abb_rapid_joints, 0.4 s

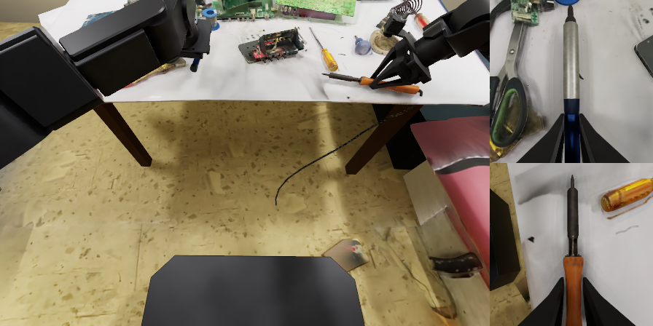R joints -59 42 50 -55 -64 71 60, 639 -279 19, 14 52 -84, 97 -24 1, 19. L joints 63 -26 -68 82 59 43 -65, 716 145 34, 54 -6 -84, -12 -99 0, 15. Torso joints 220. Base. Camera 215 24 365, 50 0 -87, 1 -100 0
T_ROB_R: MoveAbsJ [-59.0,42.3,49.7,-55.2,-63.8,71.4,59.9], vmax, fine, tool0;
T_ROB_R: g_MoveTo 19.4;
T_ROB_L: MoveAbsJ [62.9,-26.3,-67.5,82.2,59.3,42.9,-64.8], vmax, fine, tool0;
T_ROB_L: g_MoveTo 15.3;
Set_torso [220.0];
Set_base [0.0,0.0,0.0];

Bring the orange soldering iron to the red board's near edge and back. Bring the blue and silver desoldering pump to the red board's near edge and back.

T_ROB_R: MoveAbsJ [-59.0,42.3,49.7,-55.2,-63.3,71.4,60.0], vmax, fine, tool0;
T_ROB_R: g_MoveTo 0.0;
T_ROB_L: MoveAbsJ [62.1,-26.1,-67.5,81.6,59.3,42.6,-63.8], vmax, fine, tool0;
T_ROB_L: g_MoveTo 0.0;
